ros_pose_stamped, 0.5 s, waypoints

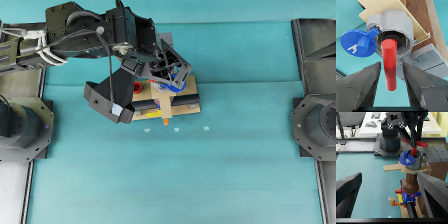R 1 -230 403, 0 99 -14, 100 0 -1, 60. L 69 25 307, 22 -16 -96, 52 85 -2, 23. Camera -158 -3 784, 26 2 -96, 0 -100 -2
right_pose: {position: {x: 0.0014, y: -0.2298, z: 0.4027}, orientation: {x: -0.536, y: -0.531, z: -0.464, w: 0.465}}
right_gripper: {position: 0.0597}
left_pose: {position: {x: 0.0690, y: 0.0249, z: 0.3074}, orientation: {x: 0.269, y: 0.953, z: -0.048, w: 0.130}}
left_gripper: {position: 0.0230}

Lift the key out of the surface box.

right_pose: {position: {x: 0.0014, y: -0.2297, z: 0.4025}, orientation: {x: -0.536, y: -0.531, z: -0.463, w: 0.465}}
right_gripper: {position: 0.0596}
left_pose: {position: {x: 0.0691, y: 0.0243, z: 0.3066}, orientation: {x: 0.269, y: 0.954, z: -0.043, w: 0.128}}
left_gripper: {position: 0.0000}
